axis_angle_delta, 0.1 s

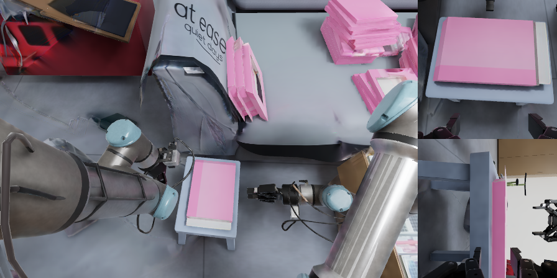R 433 -112 -170, 9 98 -18, 2 18 98, 42. L 443 173 -70, -1 -26 -97, -100 4 0, 88. Camera 108 29 758, 52 2 -86, 1 -100 -1

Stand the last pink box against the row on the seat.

right position: 0.1 0.1 -0.2; rotation: 0.93 -0.23 0.29 0.4; gripper: 4.2
left position: 0.0 0.0 0.0; rotation: 0.12 -0.88 -0.46 0.1
